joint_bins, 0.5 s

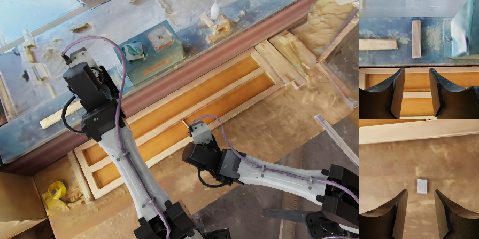R joints 58 121 90 -32 22 38, 290 156 52, 54 16 -83, 27 -96 -1, 40. L joints 22 110 114 -39 2 1, 495 424 282, 77 28 -58, 34 -94 0, 38. Camera 135 205 899, 34 1 -94, -18 -98 -8

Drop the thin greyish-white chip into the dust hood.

128 128 129 127 128 129 120 128 128 128 128 128 128 113
